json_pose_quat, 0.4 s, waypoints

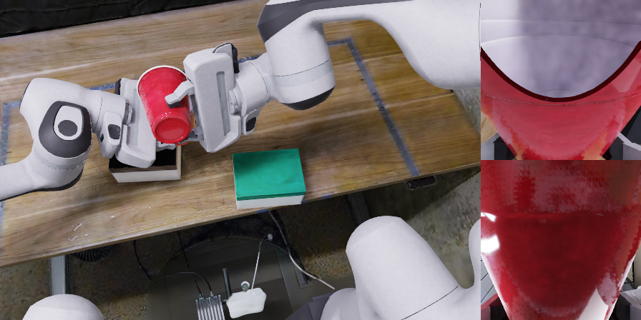R 370 22 342, -34 94 9, -26 0 -97, 68. L 469 49 168, -15 -85 -50, -99 16 1, 66. Camera -3 0 882, 45 -11 -89, -23 -97 0
{"right": {"position": [0.370, 0.022, 0.342], "rotation": [0.705, -0.675, -0.034, 0.214], "gripper": 0.068}, "left": {"position": [0.469, 0.049, 0.168], "rotation": [0.382, 0.562, -0.660, 0.319], "gripper": 0.066}}

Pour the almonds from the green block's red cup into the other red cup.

{"right": {"position": [0.398, 0.021, 0.353], "rotation": [0.705, -0.646, 0.046, 0.289], "gripper": 0.063}, "left": {"rotation": [0.382, 0.558, -0.662, 0.323], "gripper": 0.062}}
